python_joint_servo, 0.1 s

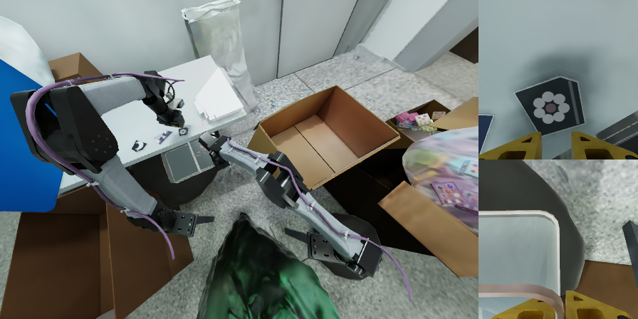R joints 58 165 139 -49 -4 115, 297 193 -93, 8 25 -96, -82 -53 -21, 2. L joints 11 116 87 -52 2 12, 410 383 56, 16 0 -99, -3 -100 0, 13. Camera 57 11 559, 38 11 -92, 14 -99 -6
right.servo_j([1.015, 2.883, 2.433, -0.860, -0.064, 2.011])
right.gripper.move(0.002)
left.servo_j([0.189, 2.026, 1.518, -0.903, 0.036, 0.214])
left.gripper.move(0.013)

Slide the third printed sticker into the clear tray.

right.gripper.move(0.000)
left.servo_j([0.183, 2.058, 1.561, -0.911, 0.031, 0.203])
